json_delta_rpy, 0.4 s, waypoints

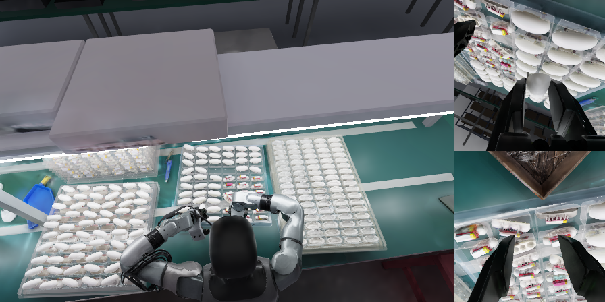R 269 -32 75, 1 2 -100, 27 96 2, 47. L 275 118 130, 50 -27 -83, -2 95 -33, 22. Camera -89 20 1079, 57 -3 -82, -9 -100 -3

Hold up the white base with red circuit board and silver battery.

{"right": {"position": {"x": 7.8, "y": 29.4, "z": -7.6}, "rotation": {"roll": -2.2, "pitch": -2.6, "yaw": 8.7}}, "left": {"position": {"x": 0.1, "y": 0.0, "z": 0.1}, "grip": 0.19}}
